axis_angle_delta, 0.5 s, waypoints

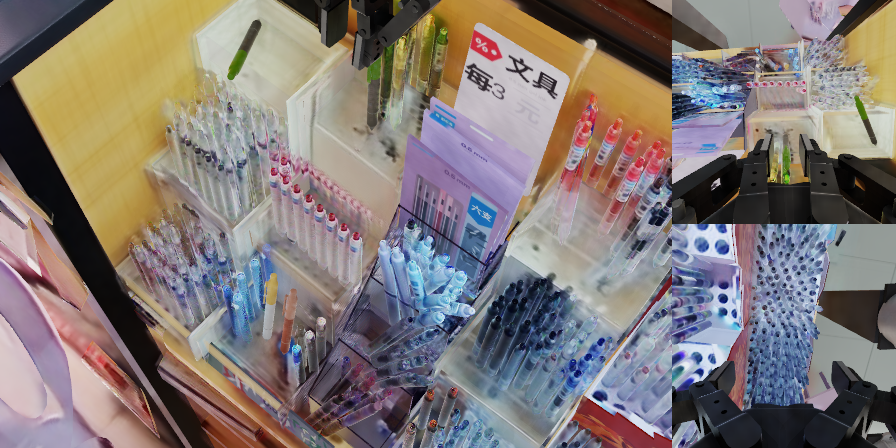R 324 -236 294, -3 2 -100, -100 3 4, 85. L 487 187 418, -8 2 -100, 22 98 1, 24. Camera 115 -21 914, 41 25 -88, 50 -86 -1

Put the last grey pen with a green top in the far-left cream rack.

left position: 2.5 -0.5 -0.3; rotation: 0.43 0.66 -0.61 0.1
